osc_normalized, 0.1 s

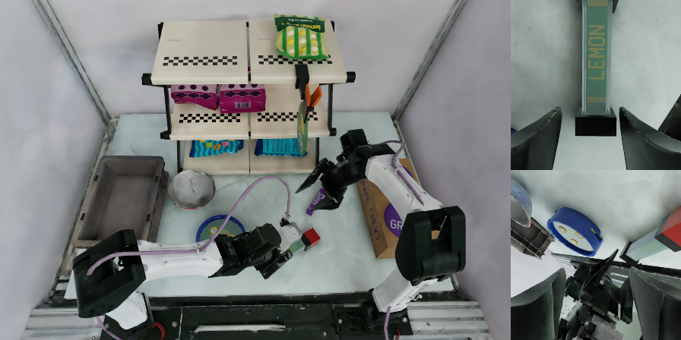R 304 -148 149, 12 56 -82, -58 -63 -52, 63. L 166 -45 52, 35 -58 -74, -86 -51 0, 54. Camera -129 18 925, 56 -2 -83, -2 -100 1

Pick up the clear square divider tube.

[0.001, 0.001, 0.003, 0.000, 0.000, 0.000, -0.53, 0.000, -0.004, 0.004, -0.006, -0.001, -0.005, -0.27]
